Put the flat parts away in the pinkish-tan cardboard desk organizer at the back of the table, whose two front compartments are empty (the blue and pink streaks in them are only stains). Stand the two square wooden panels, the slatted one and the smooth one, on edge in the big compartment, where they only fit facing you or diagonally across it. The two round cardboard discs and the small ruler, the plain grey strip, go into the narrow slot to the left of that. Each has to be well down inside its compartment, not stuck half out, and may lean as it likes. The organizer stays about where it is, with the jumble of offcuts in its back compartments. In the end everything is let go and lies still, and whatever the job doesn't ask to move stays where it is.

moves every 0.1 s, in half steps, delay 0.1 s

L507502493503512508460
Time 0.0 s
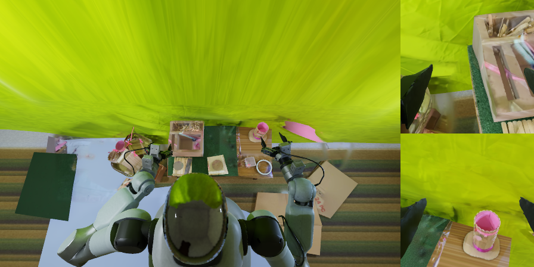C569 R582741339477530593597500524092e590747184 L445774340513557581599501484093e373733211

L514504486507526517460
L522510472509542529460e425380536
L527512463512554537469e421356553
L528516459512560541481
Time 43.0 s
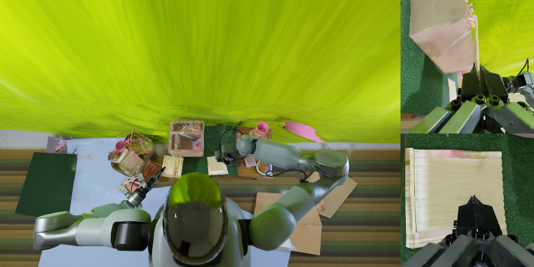C569 R521803321456590501490494599000e622691279 L451782308571497571519404478003e359707229

R515470455535490515524 L526438514529526530498
R512488448537488517524 L526436514529528530498
R515502441537488517520 L526434514529528528498
R516506437537488515508 L525434514529528530498
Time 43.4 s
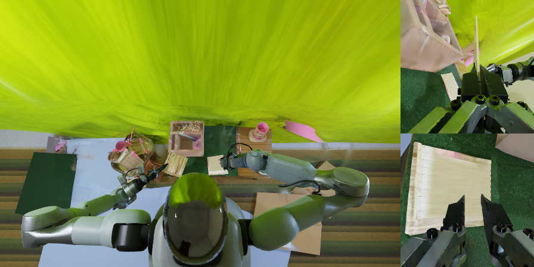C569 R525799316446581523483463591022e631689261 L457770310584502554531417454003e357696232

R517504439535490515500 L526438512529528530498
R517506441535490517500e520502406 L527440516531528528498
R521508442535490517500 L527450520531526528498
R526512443535490515500 L526454524531526530498
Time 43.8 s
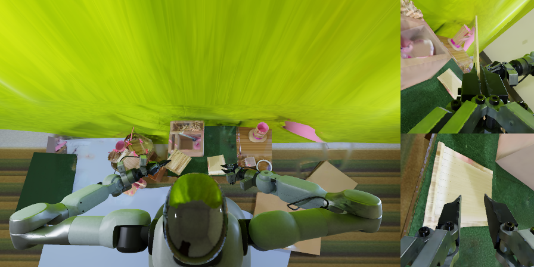C569 R527797307434564540482435574023e636690244 L463760312592511538535436432003e357688232

R528514447534492513500 L526460526531526530498
R528516445534492513500 L525466531533526527498
R528516445536490513500 L526476534533526527498
R528518445536488513500 L527482540531526528498
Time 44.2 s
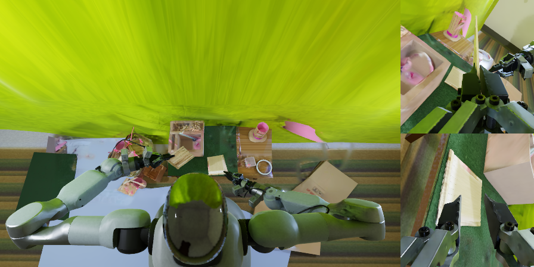C569 R531796298425541551486414549023e636692241 L468755316594525522531460414003e357691234

R530522449536488511500 L525488547533526527498
R530524449536490511500 L524492549535524527498
R531526451536488513500 L524496551533524527498
R531530451536486513500e477578534 L524496551533524527498e525580555
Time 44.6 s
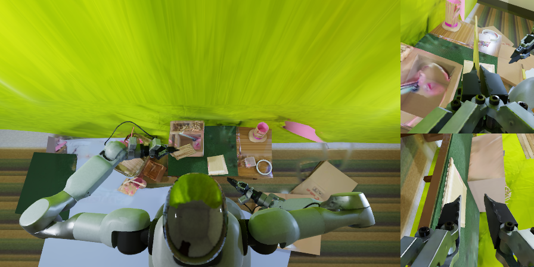C569 R535796291418520554492403524023e634700249 L473755323591539512520483403003e359703239

R532556471532486509500e468594531 L526494551532524525498
R529578489528486510500 L524496551532524525498
R501570508517492503500 L521496541525520520498
R480556515 L515496530519514515498
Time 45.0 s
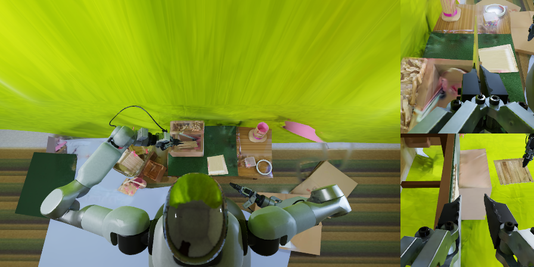C569 R538806288412500548500400499023e627717257 L479756333583555506501510401003e364716251

R483524507e493522491 L505498517509506509498
R496510499e501508484 L501496508
R507506495
R505506495
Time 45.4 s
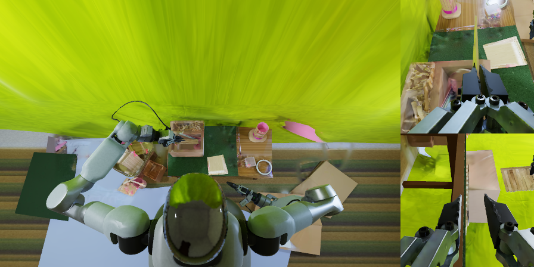C569 R535808290412500548500400499023e625722257 L480755334582557506498514401003e366717256

R505506495
R505506493
R503504495
hold
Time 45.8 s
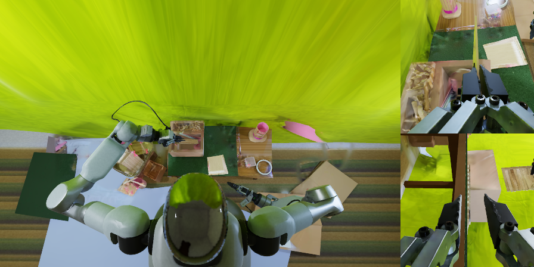C569 R536809289412500548499400500023e625722257 L480755335582558506498514401003e366718256

hold
hold
R500478500500500500487 L501524504
R500454500500500500487 L503546506
R495442521485504496489 L502576502
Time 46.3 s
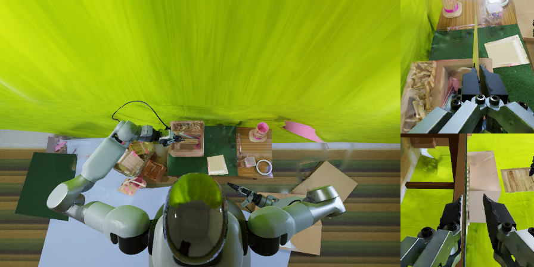C569 R536807288412501548499400500018e627719255 L480758335581558507498515401003e366718256

R486444541468508491500 L500592500
R481454549464512489489e537410450 L500598498
R478466552462514490490e526428447 L500590498
R478474552462514488494 L498570500
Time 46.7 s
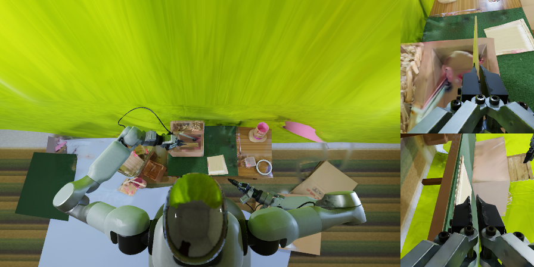C569 R535802296417525551489405529000e634702247 L480777335582557507498515401003e369724255

R478474552462512488500 L498558500
R476474552462512488500 L498532502
R476474554464512487500 L498512498
R474476553464510489500 L498500500500500498514
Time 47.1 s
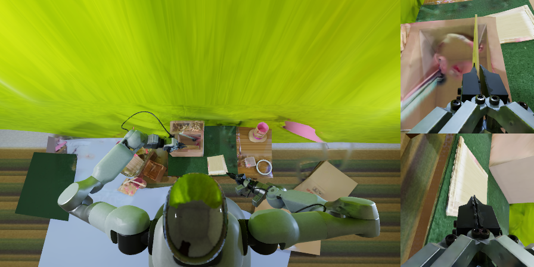C569 R533801305427549547483420558000e636693242 L480785335581558506498514401003e370727255

R476480552464510487500 L500500500500500498508
R478482554463510485500 L498500500500500500506
R474482555464510487500
R476484554464510487500 L484488499
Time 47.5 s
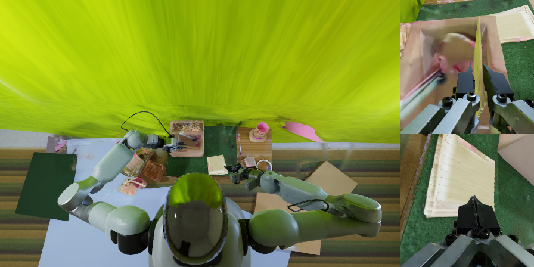C569 R530801313437569534482444581000e635693246 L480785335582557506498514401011e369726255

R478488554463510485500 L467476497
R483490557463510483500 L437454498
R483492559463510483500e469528588 L420440494
R485494563463512483500e462530591 L410432496500498500514
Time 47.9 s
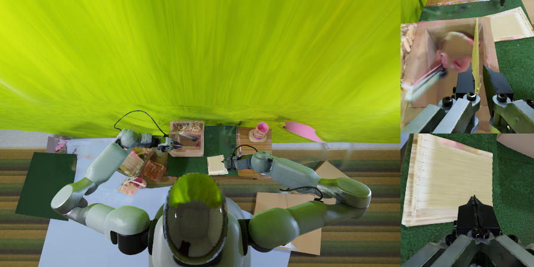C569 R527800321448584515484473595000e630697261 L469777334582557506498514401011e366719251

R483496559463514485500 L414428495500500500514
R480516554470510487500 L435444496502500502511
R474530555476508490500 L452460501
R475540536485506494500 L479482497
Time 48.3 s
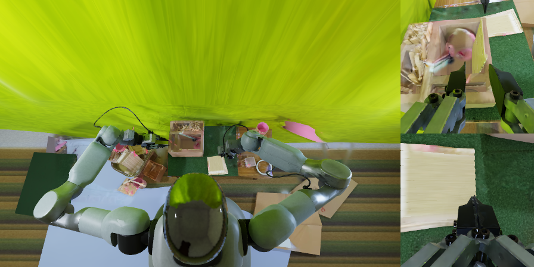C569 R522804329456590497490499599000e622702278 L455765333582557506498514401024e361710246

R480540525 L492494501
R491532507
R494520499
R498512502
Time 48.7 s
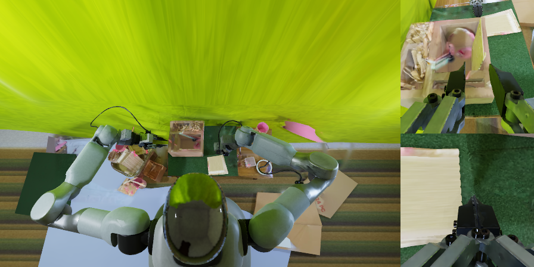C569 R520810332457590496491500600000e617705284 L454764333582558506498514401024e360708245

R498512500
R498508500
R498504500
hold
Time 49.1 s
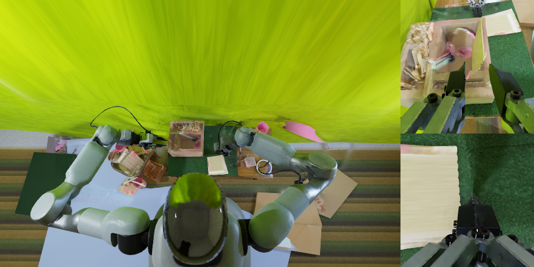C569 R520811333457590496491500600000e617706284 L454764333582557507498514401024e360708245

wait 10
R498506498
R498508498
R500508498
R502508498
R501508496
R501508496
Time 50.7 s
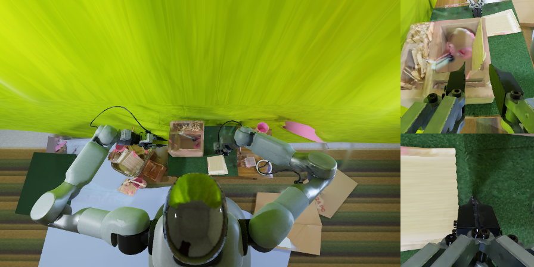C569 R519811333457590496491500600000e616706284 L454764333582557507498514401024e360708245

R501508496
R501508496
R501508496
R501508496
R501508496
R501508496
R501508496
R501508496
R501508496
R501502496
R503498495
R503500495
R501500496
R503500491
R502500488
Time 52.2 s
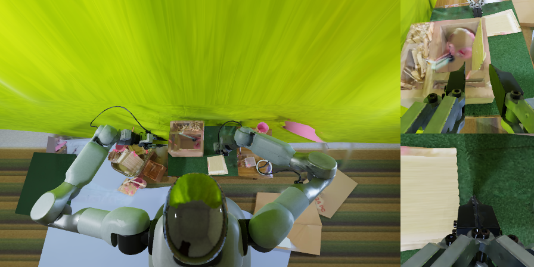C569 R520811332457590496491500600000e617706284 L454764333582557507498514401024e360708245

R504500475
R504500463
R504500451
R505500443
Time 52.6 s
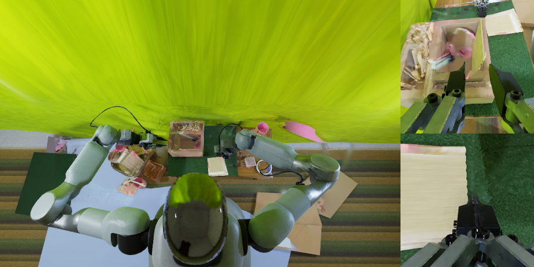C569 R521811327457590497492500600000e619705281 L454764333582557507498514401024e360708245

R504500451
R502500463
R500478486
R500456500
